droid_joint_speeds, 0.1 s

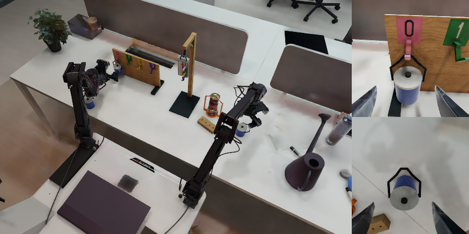R joints -7 136 135 -85 1 29, 471 -368 98, 3 -3 -100, -60 -80 0, 81. L joints 29 110 37 66 24 2, 444 467 107, 99 8 -15, 9 -100 3, 80. Camera -399 -448 1189, 53 30 -80, 49 -87 0

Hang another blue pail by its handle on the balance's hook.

[0.00, 0.00, 0.00, 0.00, 0.00, 0.00, 0.06, 0.07, -0.70, -0.05, -1.25, -0.20, -0.09, 0.09]
